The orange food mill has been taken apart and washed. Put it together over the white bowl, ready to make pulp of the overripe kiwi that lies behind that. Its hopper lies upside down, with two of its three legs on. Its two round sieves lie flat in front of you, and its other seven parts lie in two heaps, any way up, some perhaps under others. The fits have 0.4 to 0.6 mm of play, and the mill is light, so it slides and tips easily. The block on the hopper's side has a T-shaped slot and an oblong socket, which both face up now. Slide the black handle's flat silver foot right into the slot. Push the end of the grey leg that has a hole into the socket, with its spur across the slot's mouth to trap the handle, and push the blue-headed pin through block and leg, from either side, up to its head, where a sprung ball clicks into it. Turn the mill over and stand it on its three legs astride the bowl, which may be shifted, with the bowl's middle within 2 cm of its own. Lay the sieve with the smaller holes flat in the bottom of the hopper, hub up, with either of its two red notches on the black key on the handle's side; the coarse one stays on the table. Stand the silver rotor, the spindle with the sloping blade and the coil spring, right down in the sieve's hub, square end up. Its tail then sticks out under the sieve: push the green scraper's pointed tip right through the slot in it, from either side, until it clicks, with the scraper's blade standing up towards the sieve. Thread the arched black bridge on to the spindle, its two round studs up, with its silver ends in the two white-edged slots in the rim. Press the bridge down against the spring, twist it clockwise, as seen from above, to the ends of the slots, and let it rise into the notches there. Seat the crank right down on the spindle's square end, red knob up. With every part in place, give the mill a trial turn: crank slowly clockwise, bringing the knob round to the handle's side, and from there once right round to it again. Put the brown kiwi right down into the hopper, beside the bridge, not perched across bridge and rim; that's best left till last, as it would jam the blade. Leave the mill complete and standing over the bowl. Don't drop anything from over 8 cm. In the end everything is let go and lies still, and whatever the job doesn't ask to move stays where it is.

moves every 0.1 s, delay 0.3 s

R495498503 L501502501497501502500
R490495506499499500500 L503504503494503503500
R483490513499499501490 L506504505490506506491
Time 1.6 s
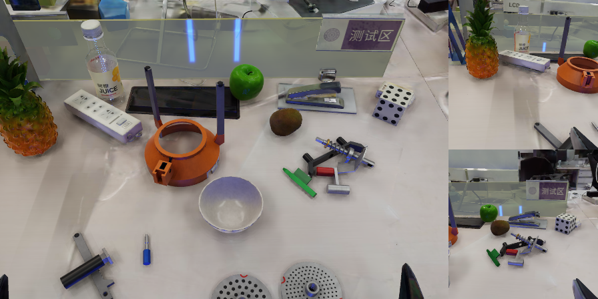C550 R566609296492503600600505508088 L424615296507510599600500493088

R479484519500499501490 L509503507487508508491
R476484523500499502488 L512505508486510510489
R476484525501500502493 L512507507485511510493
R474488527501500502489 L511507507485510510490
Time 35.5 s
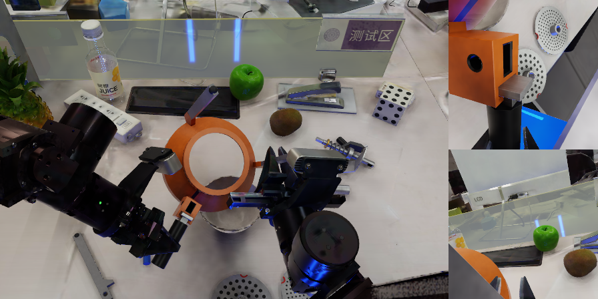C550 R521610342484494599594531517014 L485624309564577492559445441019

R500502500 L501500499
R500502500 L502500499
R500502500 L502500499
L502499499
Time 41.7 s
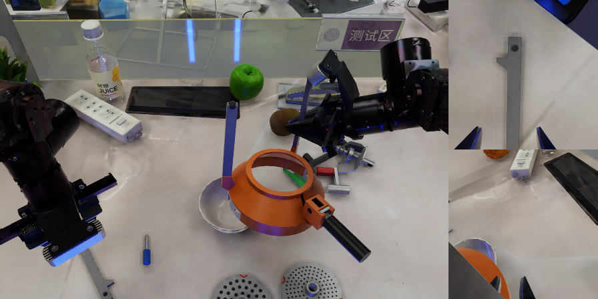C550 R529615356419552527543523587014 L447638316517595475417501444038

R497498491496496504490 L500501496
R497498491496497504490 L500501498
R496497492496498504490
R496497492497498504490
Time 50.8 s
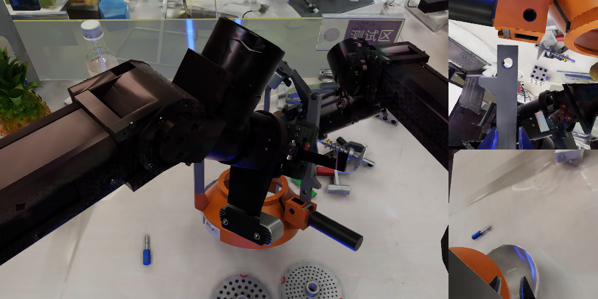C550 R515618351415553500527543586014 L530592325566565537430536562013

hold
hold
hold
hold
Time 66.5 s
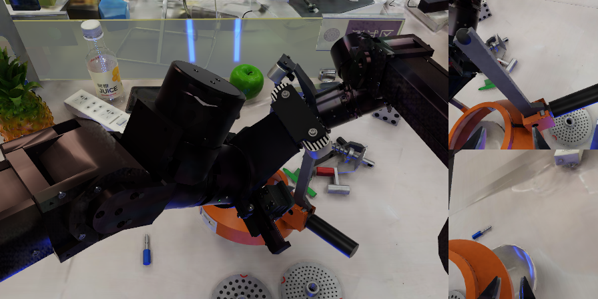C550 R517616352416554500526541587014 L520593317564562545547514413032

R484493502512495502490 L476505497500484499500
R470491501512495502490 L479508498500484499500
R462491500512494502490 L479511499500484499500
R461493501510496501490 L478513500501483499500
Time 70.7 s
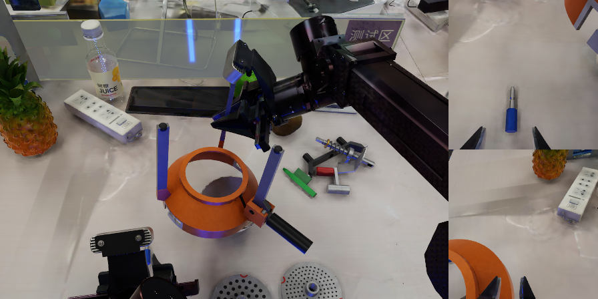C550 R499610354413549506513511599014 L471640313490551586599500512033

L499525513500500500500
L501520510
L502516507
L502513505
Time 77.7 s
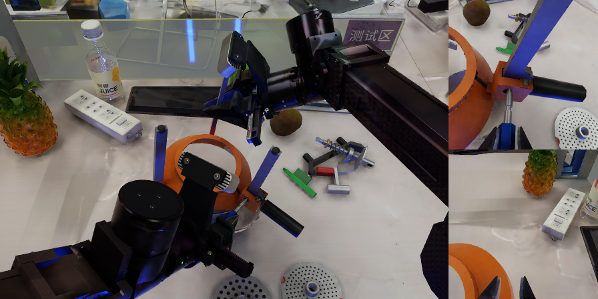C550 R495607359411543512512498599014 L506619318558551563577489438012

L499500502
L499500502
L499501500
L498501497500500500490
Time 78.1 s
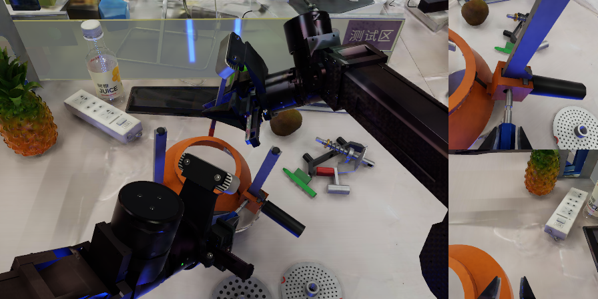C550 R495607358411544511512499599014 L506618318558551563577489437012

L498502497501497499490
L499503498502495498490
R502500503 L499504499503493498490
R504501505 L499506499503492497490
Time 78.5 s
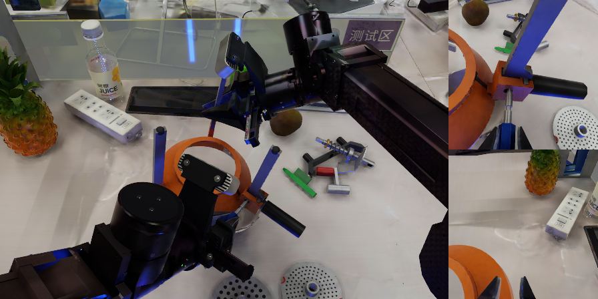C550 R495607358411543510512501599014 L506618318558551563578489438012

R505501505 L498506500501494498490
R504501505 L498504500500497499490
R502501504 L499504500
R501501503 L499504499
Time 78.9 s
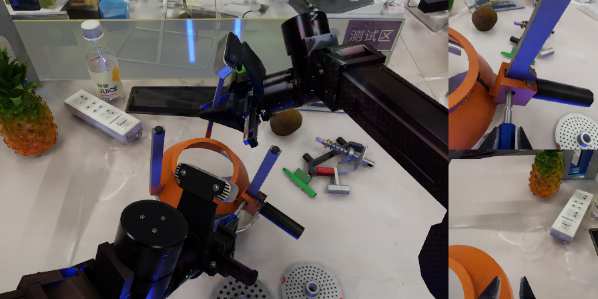C550 R494606357410543509511502599014 L506619317555546570581490443012

R500502502 L499505499
R500502501 L499505499
L499504499
L499503499
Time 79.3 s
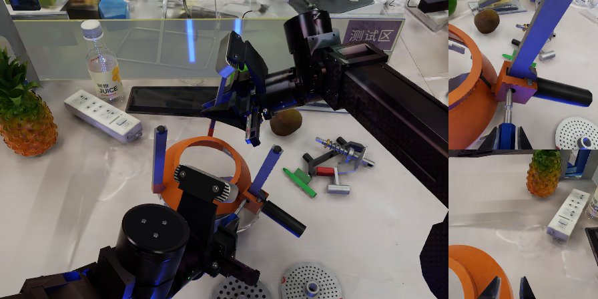C550 R495606358410543510511501599014 L506619317554545571582489444012

L499502499
hold
hold
hold
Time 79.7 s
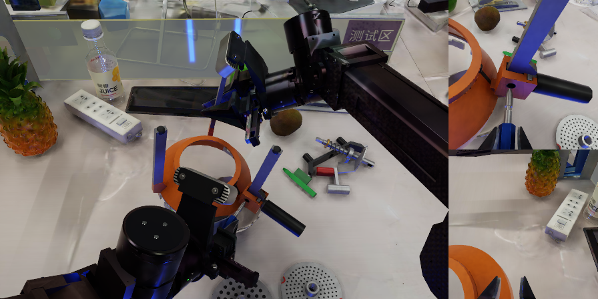C550 R495606358410543511512500599014 L506620317554546571582489444012

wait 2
L501499502500499500490
L501498503500498500490
L502498506
L503498508
L503499508
R499499498 L504498508
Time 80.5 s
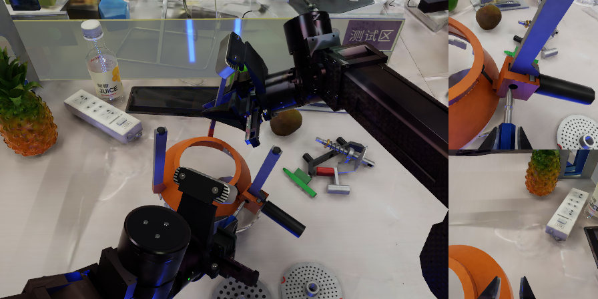C550 R495607358410543510512500599014 L506620317553546571583489445012

R498499497497499501490 L503497507
R498499496497499501490 L500500500500500500490
R497499495497499501490 L500500500
R497500496497499502490
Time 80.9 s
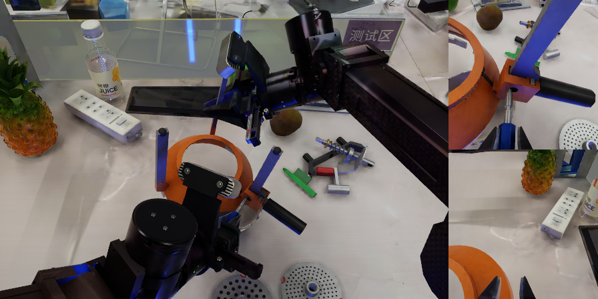C550 R495607359411544513513497599014 L507620319553547571583489445012

R498500497 L501498501
R498499498 L500497502
R499498498 L500497502
R499498499 L500497502
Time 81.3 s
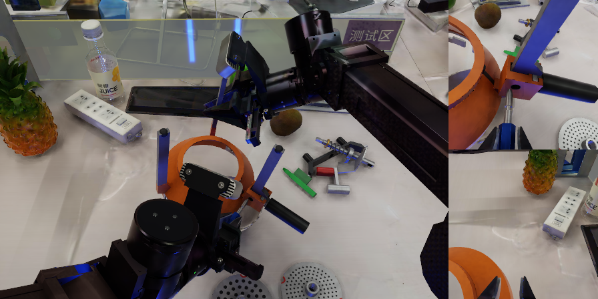C550 R495607358411544512513499599014 L507621319553548570583489445012

L500497502
L500497502
L499498502
L499498502
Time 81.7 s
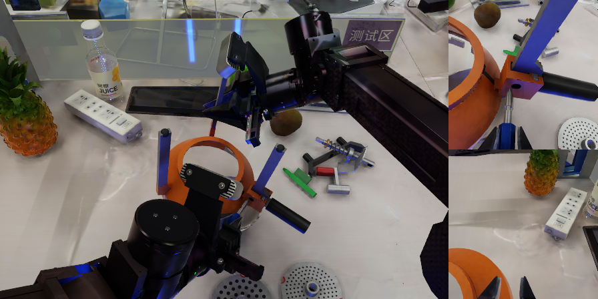C550 R495607358410543511512500599014 L507621319553548570583489445012

L499498502
L499498500
L499499497501500500490
L500497495502499498490
L502495494504498497490
R501501501 L502496495503499497490
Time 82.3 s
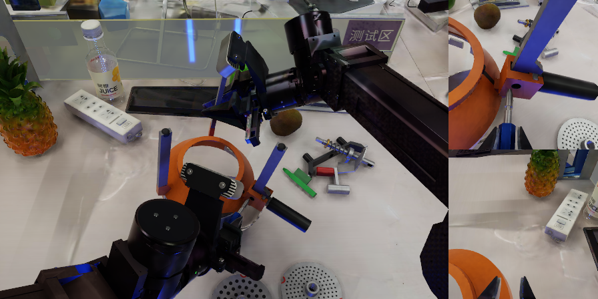C550 R495606358410543511512500599014 L507621319553548570583489445012

R502501503 L502496497
R502501503 L502497498
R502501503 L502497498
R502501503 L502497498
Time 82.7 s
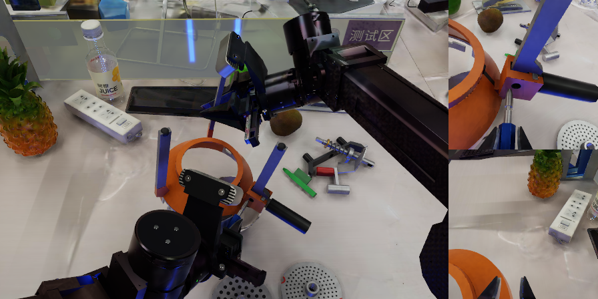C550 R494606357410542509511502599014 L507620318552545573584490447012

R502501503 L502497498
R502502503 L502499498
R502501502 L502501497
R502501502 L501502497
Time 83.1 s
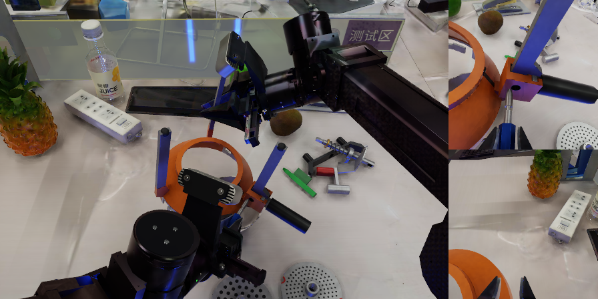C550 R494606357410542509511502599014 L507619318552544573584489447012

R501500502 L501502498
R501499502 L501502499
hold
hold
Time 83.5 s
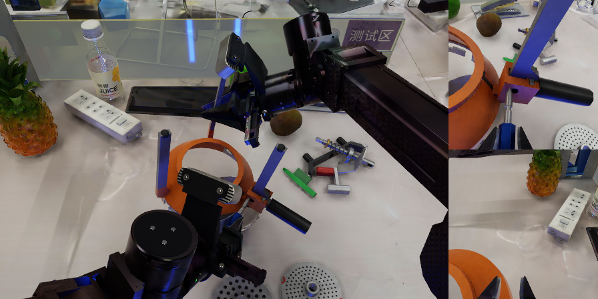C550 R494607357410543510512501599014 L507619318553543573584489446012

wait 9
L501498500499499501490
L502497499497497501490
L501498500498497501490
hold
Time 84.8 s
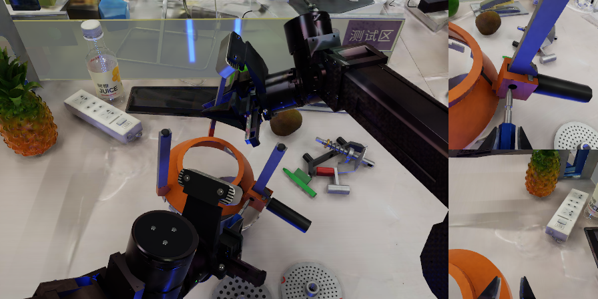C550 R495607358410543511512501599014 L507619318553544573584489446012

L499501504
L500500507
L501500508
L500499507
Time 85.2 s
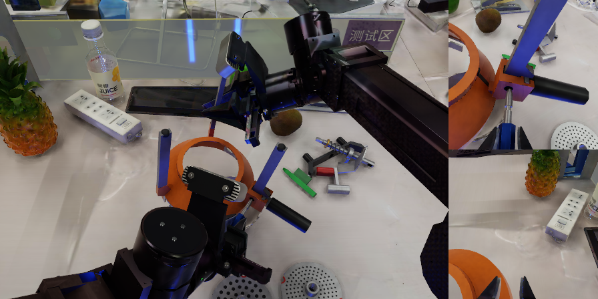C550 R495607358410543511512501599014 L508619317551546573584488448012

R498500498 L501498508
R497500496 L502498509
R497500496 L500500500500500500490
R497501496 L500500500
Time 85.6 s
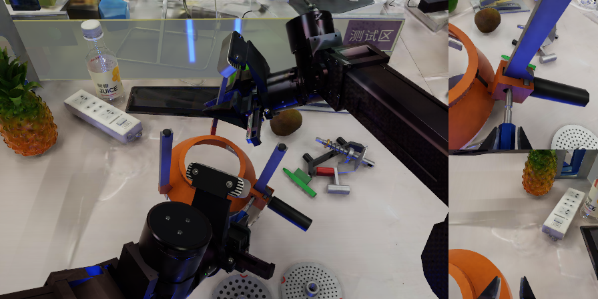C550 R496607359411543512513499599014 L509619319551547572584488448012

R498501496
hold
R502500502
R502499503
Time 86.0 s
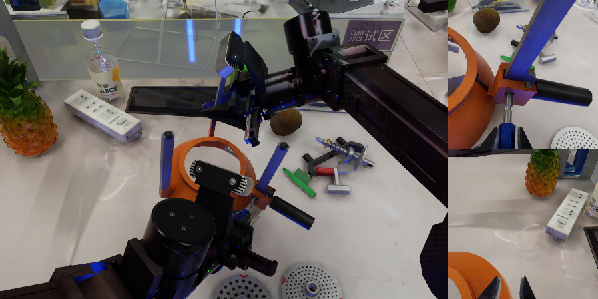C550 R494607358410543510512501599014 L510619320552547572584488448012

R502499503
R502500503 L500500498500497500490
R501499502 L500499496500494500490
L499499497500494500490
L499499499500497500490
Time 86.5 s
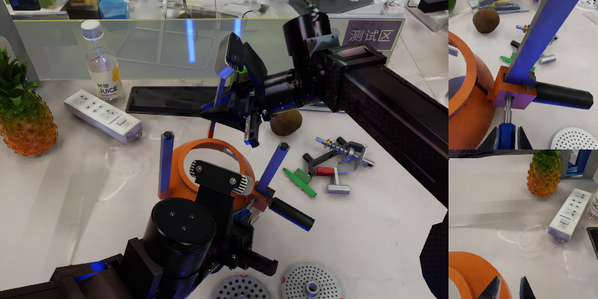C550 R494607357410543510512502599014 L510619319551547572584488448012

hold
hold
hold
L498500502
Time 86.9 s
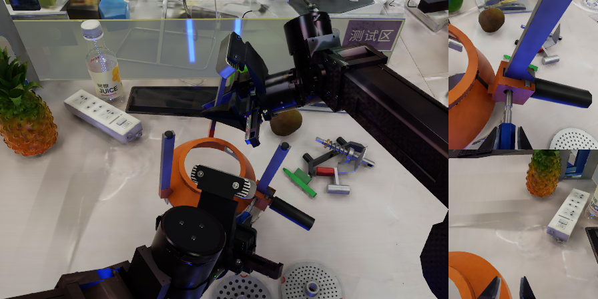C550 R495607358410543510512501599014 L510619318548547574587488452012

L496500503
L499499505
L501499506
L503499507
L502499507
L502499507
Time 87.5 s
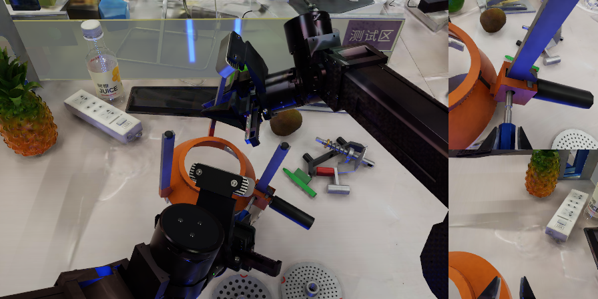C550 R495606358410543511512500599014 L510619319548547574587488452012

L503499508
L503499509
L502499507
L502499507
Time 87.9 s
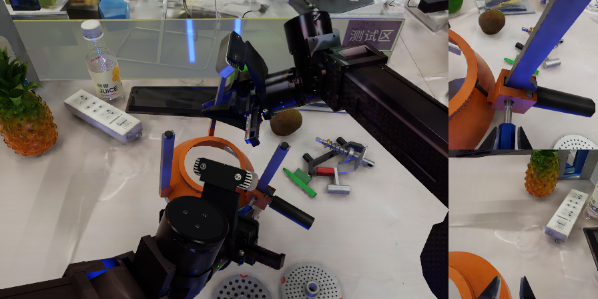C550 R495606358410543511512500599014 L512619321548547574587487452012

L502499508
L502499508
L502499507
L500499505
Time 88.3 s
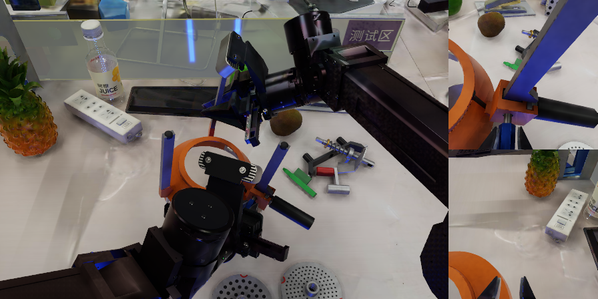C550 R495606358410543511512500599014 L513619324548547574587487452012

L499499503
L499498502
L499498502
L499498502
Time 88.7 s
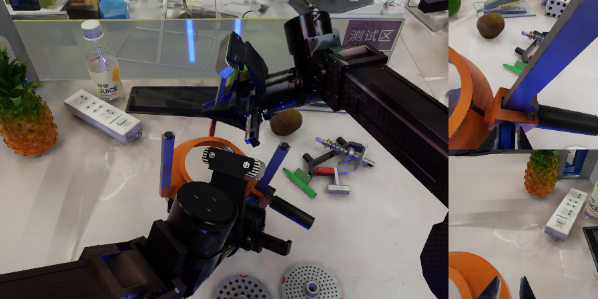C550 R495607358410543511512500599014 L514619325548547574587487452012

L499498502
L499498502
L500498502
L499498502
L499498502
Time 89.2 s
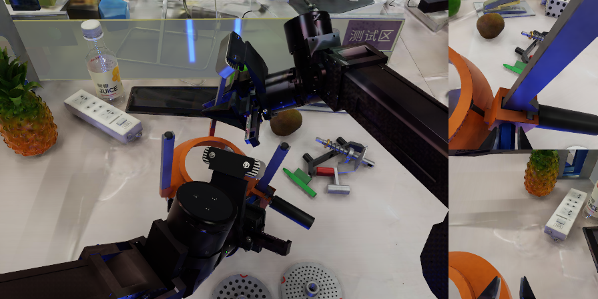C550 R495607358410543511512500599014 L514619325548547574587488452012

L500498502
L500500500
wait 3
R500500499 L500500500500500500514
R500500500500500500490 L500500500500500500514
L499500500500500500512
hold
L499492494
L498484489
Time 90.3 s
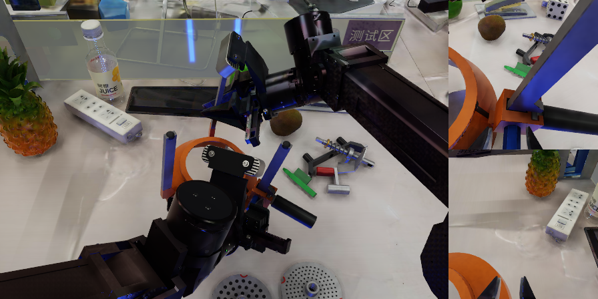C550 R495606358410543510512501599014 L513619326548547575587488452024

R503500503501502499490 L495476484499502501500
R507500505501503498490 L493476481498502503500
R516500507498507494490 L494483479501503509500
R525500508495511491490 L495490478504503515500
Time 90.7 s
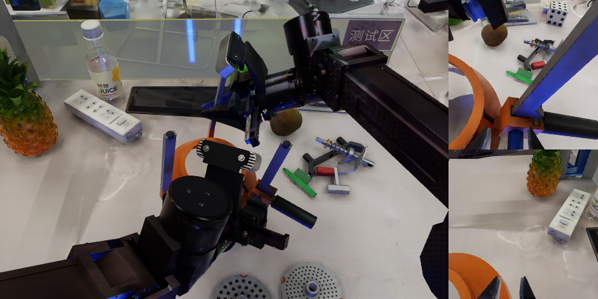C550 R495606357410543510512502599014 L512614325547545576587488453025

R530500508493515488490 L496498478505504520507
R531500508493517487490 L495499479507504522507
R529502507492518486490 L495498480508504522507
R528503506492518486490 L495498479508503522500
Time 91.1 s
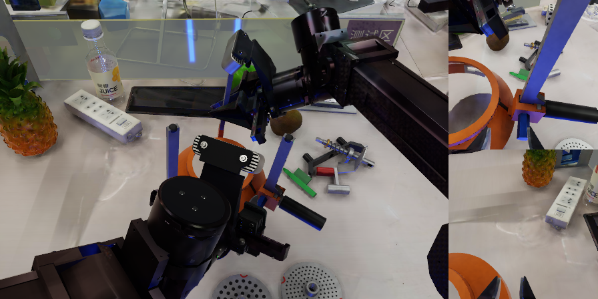C550 R499606358414549513519507598014 L510607319544546577587499451026

R527504504493518486490 L494498479507503523506
R525504503493518486490 L494497480507503523505
R524504502494519486490 L494497481508504523506
R523505501494520485490 L494497480508504523500
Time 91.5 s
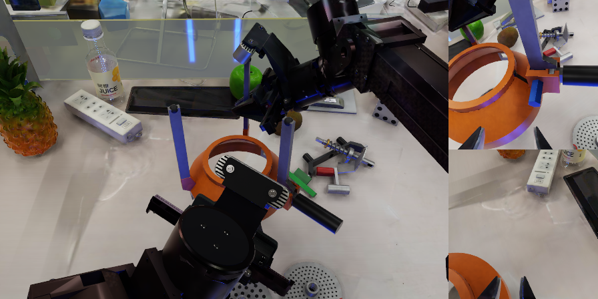C550 R508606358426563523539514591014 L508605312534547581583526450035

R520504500495520486490 L493497480508503523500
R519505500496520486490 L493498480508503523500
R518504500497520486490 L493497481508503523500
R518504499498520486490 L493496481508503523500
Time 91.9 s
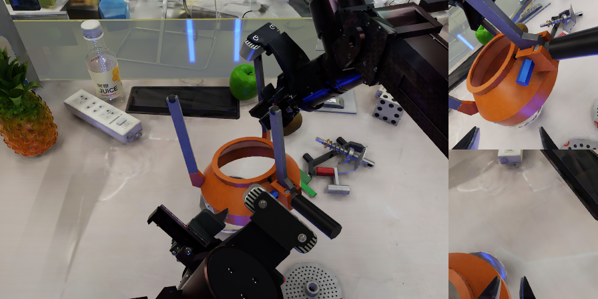C550 R515607357442576530560514579014 L507603306525545586571552452041

R515504498499519487490 L493497482507503521500
R512502498500517488490 L494497484506503519500
R510502500501515489490 L495498487505502516500
R510501502502510492490 L496501492503502511500
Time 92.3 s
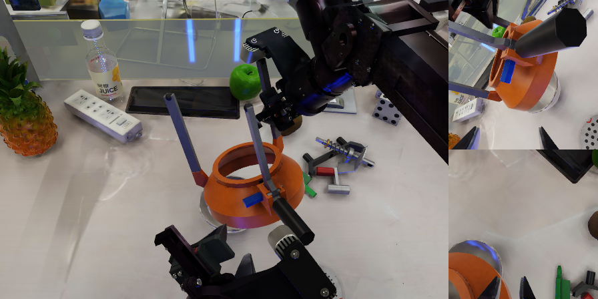C550 R520608355462585536578508563014 L505601299517540590553573458041

R509499502503510492490 L497502493502501509500
R508499500503513491490 L497502493501502509500
R506500499503513490490 L497502492501501509500
R504501498503512490490 L498502495500501506500
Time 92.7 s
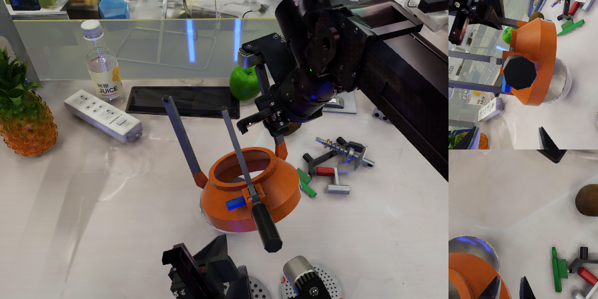C550 R521609353476589539586501550014 L504599296513535593541583462041

R505500500503512490490 L499502497500501504500
R506499502503509493490 L499503497500501503500
R506500505503505495490 L499503497
R508502507502503495490 L499504498499501503500
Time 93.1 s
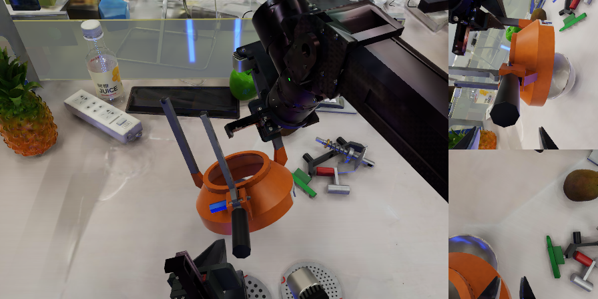C550 R520608350489590542592493539014 L504599294512534593537586464041

R508502507502502495490 L499504498499501503500
R507502506502502496490 L499503498
R507501507503502496490 L500502498
R505501506502501497490 L500502499
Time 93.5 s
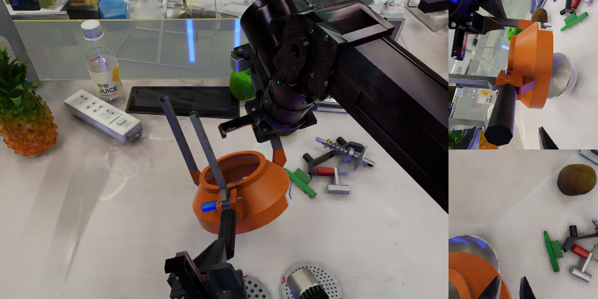C550 R520608350493590543594491534014 L503599294511534593536586464041

R503502504
R502501502
R501499501
hold
